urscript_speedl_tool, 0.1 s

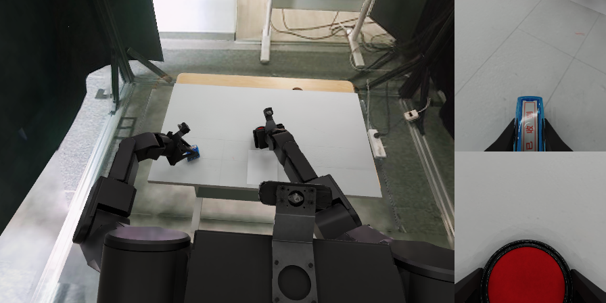R 139 871 714, -23 63 74, 95 0 30, 67. L -127 840 608, 67 65 35, 46 -1 -89, 18. Camera 886, 0 81 58, 100 0 0

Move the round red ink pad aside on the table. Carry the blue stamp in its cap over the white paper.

speedl(in_tool([0.039, 0.004, -0.027, 0.00, 0.00, 0.00]), a=5) # right
rq_move(186) # right
speedl(in_tool([0.038, 0.003, -0.025, 0.00, 0.00, 0.00]), a=5) # left
rq_move(255) # left
